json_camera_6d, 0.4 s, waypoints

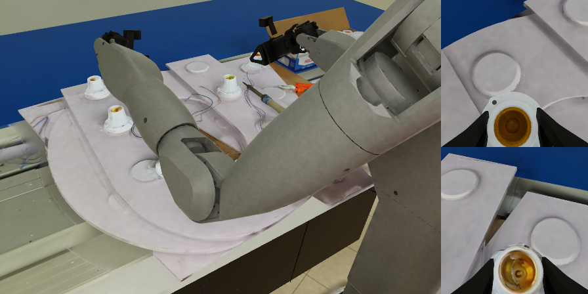R 122 -303 1188, -63 9 77, 67 -45 59, 44. L -240 -209 1043, 5 9 99, 100 5 -6, 44. Camera 639, 1 -79 -62
{"right": {"position": [0.122, -0.303, 1.188], "rotation": [-0.398, -0.891, -0.220, 0.670, -0.446, 0.593], "gripper": 0.044}, "left": {"position": [-0.240, -0.209, 1.043], "rotation": [0.051, -0.995, 0.085, 0.997, 0.046, -0.057], "gripper": 0.044}}

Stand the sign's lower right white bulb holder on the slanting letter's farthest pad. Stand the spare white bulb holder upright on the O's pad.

{"right": {"position": [0.119, -0.322, 1.222], "rotation": [-0.395, -0.891, -0.224, 0.672, -0.447, 0.590], "gripper": 0.000}, "left": {"position": [-0.252, -0.227, 1.074], "rotation": [0.056, -0.994, 0.093, 0.998, 0.052, -0.044], "gripper": 0.000}}
